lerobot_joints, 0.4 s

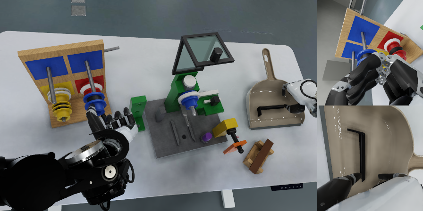R joints 41 -41 12 52 -114 -12 -14, 475 -429 67, 25 6 -97, 96 10 25, 30, tips -34 98 197, -38 153 215, -44 110 161, -64 116 153, -85 122 146. L joints -76 46 12 -125 -147 -29 -44, 366 231 219, 75 54 -38, -8 -49 -87, 35, tips 40 105 193, 43 174 206, 46 120 151, 68 124 144, 89 128 137. Camera 146 195 762, 39 -19 -90, -7 -98 18
{"right_j1.pos": 41.3, "right_j2.pos": -40.7, "right_j3.pos": 11.7, "right_j4.pos": 52.2, "right_j5.pos": -113.6, "right_j6.pos": -12.4, "right_j7.pos": -13.6, "right_grip.pos": 32, "right_thumb_x.pos": -33.5, "right_thumb_y.pos": 97.8, "right_thumb_z.pos": 196.8, "right_index_x.pos": -37.7, "right_index_y.pos": 153.0, "right_index_z.pos": 215.3, "right_middle_x.pos": -43.6, "right_middle_y.pos": 110.2, "right_middle_z.pos": 160.7, "right_ring_x.pos": -64.3, "right_ring_y.pos": 115.7, "right_ring_z.pos": 152.8, "right_little_x.pos": -85.1, "right_little_y.pos": 121.5, "right_little_z.pos": 145.8, "left_j1.pos": -75.8, "left_j2.pos": 46.0, "left_j3.pos": 12.3, "left_j4.pos": -125.2, "left_j5.pos": -146.9, "left_j6.pos": -28.5, "left_j7.pos": -44.3, "left_grip.pos": 37, "left_thumb_x.pos": 39.8, "left_thumb_y.pos": 104.7, "left_thumb_z.pos": 193.5, "left_index_x.pos": 42.7, "left_index_y.pos": 173.9, "left_index_z.pos": 205.6, "left_middle_x.pos": 46.2, "left_middle_y.pos": 119.6, "left_middle_z.pos": 151.4, "left_ring_x.pos": 67.6, "left_ring_y.pos": 124.2, "left_ring_z.pos": 144.1, "left_little_x.pos": 88.6, "left_little_y.pos": 127.8, "left_little_z.pos": 136.7}

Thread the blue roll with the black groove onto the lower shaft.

{"right_j1.pos": 41.3, "right_j2.pos": -40.7, "right_j3.pos": 11.7, "right_j4.pos": 52.2, "right_j5.pos": -113.6, "right_j6.pos": -12.4, "right_j7.pos": -13.6, "right_grip.pos": 34, "right_thumb_x.pos": -33.4, "right_thumb_y.pos": 98.5, "right_thumb_z.pos": 196.4, "right_index_x.pos": -37.8, "right_index_y.pos": 152.2, "right_index_z.pos": 215.2, "right_middle_x.pos": -43.6, "right_middle_y.pos": 110.2, "right_middle_z.pos": 160.7, "right_ring_x.pos": -64.3, "right_ring_y.pos": 115.7, "right_ring_z.pos": 152.8, "right_little_x.pos": -85.1, "right_little_y.pos": 121.5, "right_little_z.pos": 145.8, "left_j1.pos": -77.3, "left_j2.pos": 45.2, "left_j3.pos": 14.4, "left_j4.pos": -127.5, "left_j5.pos": -146.9, "left_j6.pos": -31.6, "left_j7.pos": -44.4, "left_grip.pos": 20, "left_thumb_x.pos": 39.8, "left_thumb_y.pos": 104.6, "left_thumb_z.pos": 193.5, "left_index_x.pos": 42.7, "left_index_y.pos": 173.9, "left_index_z.pos": 205.6, "left_middle_x.pos": 46.2, "left_middle_y.pos": 119.6, "left_middle_z.pos": 151.4, "left_ring_x.pos": 67.6, "left_ring_y.pos": 124.2, "left_ring_z.pos": 144.1, "left_little_x.pos": 88.5, "left_little_y.pos": 127.8, "left_little_z.pos": 136.7}
